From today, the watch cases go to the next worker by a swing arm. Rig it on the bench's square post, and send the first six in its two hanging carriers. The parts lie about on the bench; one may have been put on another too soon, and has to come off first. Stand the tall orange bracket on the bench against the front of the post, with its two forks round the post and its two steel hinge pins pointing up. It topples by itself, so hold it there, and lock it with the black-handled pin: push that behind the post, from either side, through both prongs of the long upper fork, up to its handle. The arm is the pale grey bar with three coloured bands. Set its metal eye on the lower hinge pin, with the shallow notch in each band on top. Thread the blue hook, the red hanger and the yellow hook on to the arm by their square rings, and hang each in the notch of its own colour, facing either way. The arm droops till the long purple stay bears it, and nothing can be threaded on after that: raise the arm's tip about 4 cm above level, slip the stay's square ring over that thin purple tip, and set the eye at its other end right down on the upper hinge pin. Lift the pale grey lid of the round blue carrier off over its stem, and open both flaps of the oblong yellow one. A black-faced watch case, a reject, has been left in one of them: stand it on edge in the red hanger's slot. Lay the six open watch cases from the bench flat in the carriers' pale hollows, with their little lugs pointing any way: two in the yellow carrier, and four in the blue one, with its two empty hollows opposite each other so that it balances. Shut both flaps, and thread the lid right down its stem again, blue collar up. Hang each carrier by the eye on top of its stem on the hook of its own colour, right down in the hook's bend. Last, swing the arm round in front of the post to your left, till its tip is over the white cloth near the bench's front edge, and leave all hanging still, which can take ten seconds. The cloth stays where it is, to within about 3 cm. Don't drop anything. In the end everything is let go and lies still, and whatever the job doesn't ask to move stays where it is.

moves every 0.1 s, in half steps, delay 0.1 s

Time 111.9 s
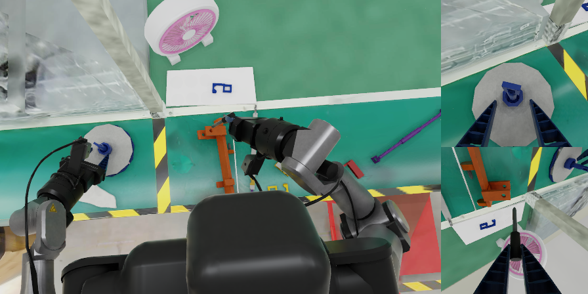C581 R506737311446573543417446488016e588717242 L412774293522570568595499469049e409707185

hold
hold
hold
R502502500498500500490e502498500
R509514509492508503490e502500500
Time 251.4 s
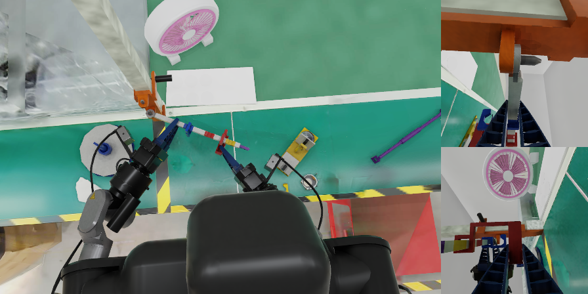C581 R500763294437502578499600497018e574720198 L473744310556501583493400506014e421718193

R494502499
R494502499
R492502501
R492500501
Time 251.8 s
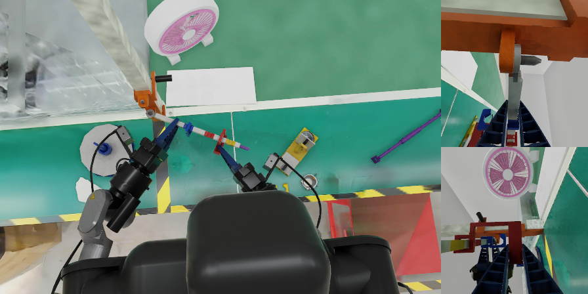C581 R499763295437502578499600497018e574720199 L473744310556501583493400506014e421718193

R492500501
R490500501
R492500501
R492502501
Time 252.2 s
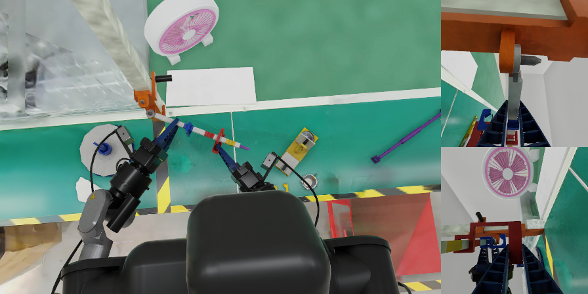C581 R498763295437502578499600497018e574721199 L473744310556501583493400506014e421718193

R492502501
R492500501e505502511
R492500501e507502511
R490502501
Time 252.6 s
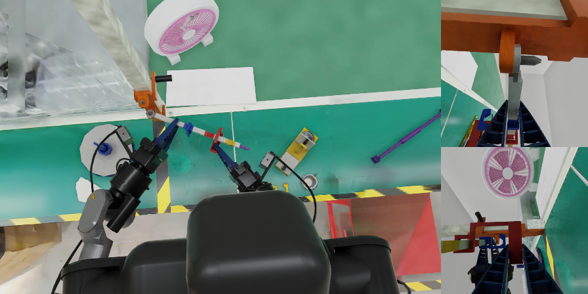C581 R496763296437502578499600497018e573721200 L473744310556501583493400506014e421718193

R494502499
R494500499
R492500501
R490500501
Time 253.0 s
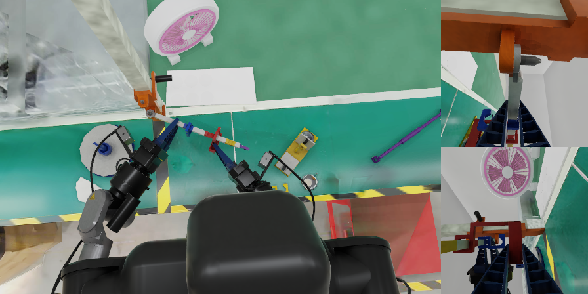C581 R496763296437502578499600497018e573721201 L473744310556501583493400506014e421718193

R490502501
R490502501
R494500499
R494500499
